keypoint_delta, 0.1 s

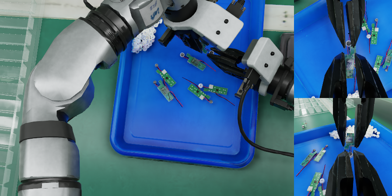R 63 642 185, -85 24 47, 49 2 87, 6. L 41 634 199, 34 90 -26, -59 -1 -81, 12. Camera 711, -8 98 17, 100 8 0

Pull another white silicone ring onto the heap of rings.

R501505500502499504496499494 L500500500507500510493500490
